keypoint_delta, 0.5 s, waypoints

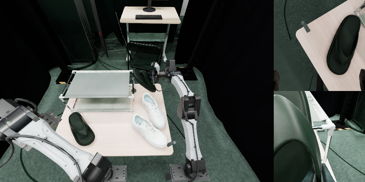R 75 616 652, -93 27 25, 24 -9 97, 7. L -407 505 186, -40 89 23, 49 0 87, 98. Camera 816, 0 78 63, 100 0 0

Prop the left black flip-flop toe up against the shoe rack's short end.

R495519526500469531501470517 L500500500502500502500500503
